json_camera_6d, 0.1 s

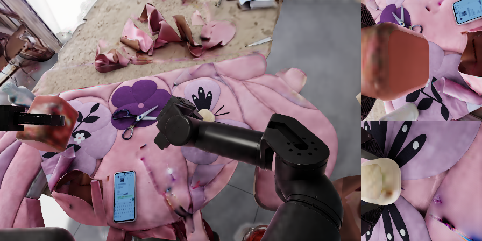R 89 -4 816, 47 5 88, -66 -64 39, 70. L -363 -2 585, 16 3 99, -99 -6 16, 90. Camera 823, -11 -45 -88
{"right": {"position": [0.089, -0.004, 0.816], "rotation": [-0.588, 0.764, 0.267, -0.660, -0.644, 0.387], "gripper": 0.070}, "left": {"position": [-0.363, -0.002, 0.585], "rotation": [-0.063, 0.998, -0.018, -0.986, -0.059, 0.158], "gripper": 0.090}}

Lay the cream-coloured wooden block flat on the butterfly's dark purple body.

{"right": {"position": [0.090, -0.001, 0.819], "rotation": [-0.589, 0.764, 0.263, -0.659, -0.643, 0.391], "gripper": 0.029}, "left": {"position": [-0.363, -0.002, 0.585], "rotation": [-0.063, 0.998, -0.017, -0.986, -0.059, 0.159], "gripper": 0.049}}
